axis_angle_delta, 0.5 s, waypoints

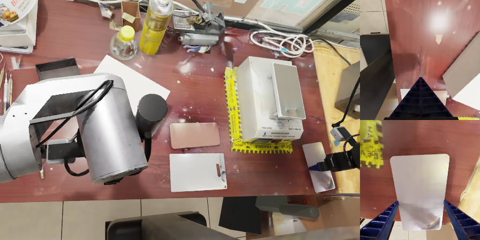R 171 -486 35, 0 0 -100, 9 -100 0, 87. L 219 200 143, 0 0 -100, 100 0 0, 0. Camera 146 211 717, 26 -28 -93, -7 -96 27

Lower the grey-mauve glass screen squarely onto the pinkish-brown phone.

right position: 1.5 5.7 18.1; rotation: 0.01 0.00 1.00 18.0; gripper: 7.6
left position: 0.0 0.0 0.0; rotation: 0.91 -0.41 -0.01 0.1
